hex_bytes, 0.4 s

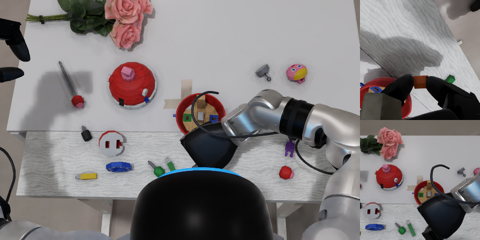R 6 787 212, -10 98 16, -62 6 -78, 15, tips -8 66 125, -12 90 123, -48 36 55. L -276 537 297, 61 79 -3, 36 -24 90, 12, tips 16 76 122, 16 93 127, 51 47 52. Camera 845, -6 93 35, 100 6 0

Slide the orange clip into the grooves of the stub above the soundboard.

6F57487038878D4B42FFA800800800800800800800800800800800800800800800D77800800800800800800800800800
